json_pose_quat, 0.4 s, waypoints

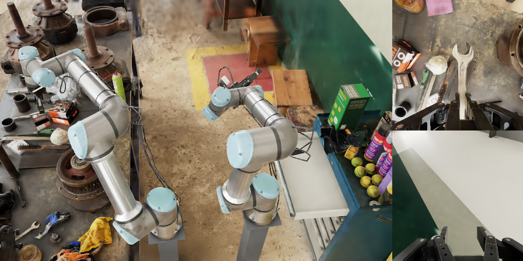R 473 -281 1104, 53 -82 22, -57 -15 81, 56. L 497 727 991, -4 13 -99, -97 -24 1, 13. Camera -790 202 2138, 67 -10 -73, -15 -99 0
{"right": {"position": [0.473, -0.281, 1.104], "rotation": [0.652, 0.623, -0.005, 0.433], "gripper": 0.056}, "left": {"position": [0.497, 0.727, 0.991], "rotation": [0.038, -0.784, 0.617, 0.058], "gripper": 0.013}}

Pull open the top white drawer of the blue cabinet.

{"right": {"position": [0.481, -0.233, 1.295], "rotation": [0.617, 0.569, -0.111, 0.532]}, "left": {"rotation": [0.038, -0.783, 0.618, 0.058], "gripper": 0.000}}
